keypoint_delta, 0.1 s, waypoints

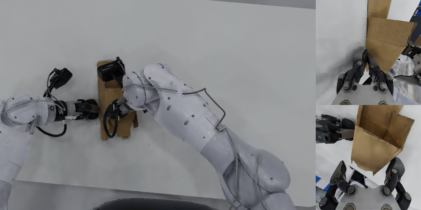R -101 1141 168, -30 95 -11, 85 32 41, 108. L -179 1198 185, 75 65 15, 63 -76 13, 0. Camera 1211, 0 99 16, 100 0 0

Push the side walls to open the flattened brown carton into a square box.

R508501513503498490497500501 L509500494500499500500499500
